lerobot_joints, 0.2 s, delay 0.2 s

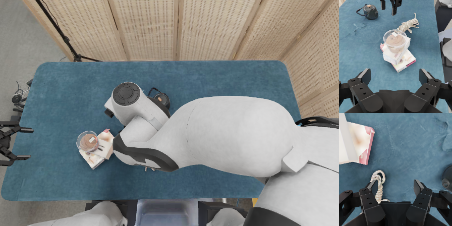R joints 12 15 35 -134 -12 153 -50, 369 156 123, 5 13 -99, 86 -51 -2, 64. L joints 12 -3 49 -137 -26 98 105, 258 495 215, 15 -69 -71, -98 -22 0, 85. Camera 140 -3 854, 37 2 -93, 5 -100 0
{"right_j1.pos": 11.6, "right_j2.pos": 14.5, "right_j3.pos": 34.6, "right_j4.pos": -133.9, "right_j5.pos": -11.8, "right_j6.pos": 152.7, "right_j7.pos": -49.5, "right_grip.pos": 75, "left_j1.pos": 12.4, "left_j2.pos": -3.1, "left_j3.pos": 49.4, "left_j4.pos": -136.7, "left_j5.pos": -25.9, "left_j6.pos": 97.7, "left_j7.pos": 105.4, "left_grip.pos": 100}

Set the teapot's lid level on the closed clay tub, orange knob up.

{"right_j1.pos": 8.4, "right_j2.pos": 19.4, "right_j3.pos": 28.0, "right_j4.pos": -121.9, "right_j5.pos": -12.6, "right_j6.pos": 140.9, "right_j7.pos": -48.1, "right_grip.pos": 38, "left_j1.pos": 12.4, "left_j2.pos": -3.5, "left_j3.pos": 49.4, "left_j4.pos": -137.0, "left_j5.pos": -25.6, "left_j6.pos": 97.7, "left_j7.pos": 105.1, "left_grip.pos": 100}
